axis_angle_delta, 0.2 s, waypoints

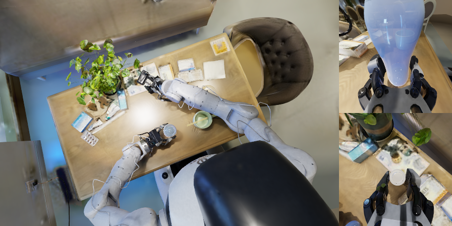R 558 75 99, 55 49 -68, 66 -75 0, 43. L 265 51 83, 17 -98 -7, -99 -17 0, 67. Camera 247 65 1136, 10 -4 -99, -37 -93 0

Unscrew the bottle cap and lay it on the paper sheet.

right position: 0.4 0.9 -2.0; rotation: -0.14 0.40 -0.90 0.9; gripper: 0.0
left position: 0.1 -0.1 0.0; rotation: -0.38 -0.77 0.52 0.1; gripper: 2.7
